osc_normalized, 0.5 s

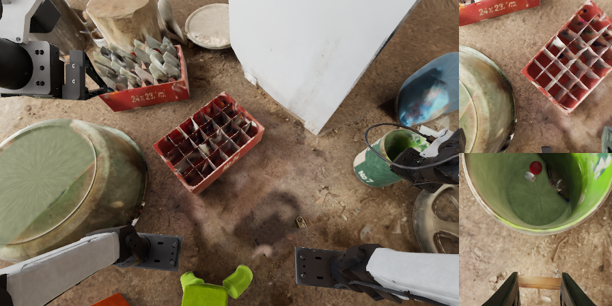R 263 -452 236, 31 -27 -91, -63 -78 2, 31. L 267 297 534, 45 0 -89, 0 -100 0, 98. Camera 55 -2 789, 38 7 -92, 8 -100 -4

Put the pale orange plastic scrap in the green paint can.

[0.004, 0.002, 0.001, 0.005, 0.007, 0.002, 0.48, 0.000, 0.000, 0.000, 0.000, 0.000, 0.000, -1.00]
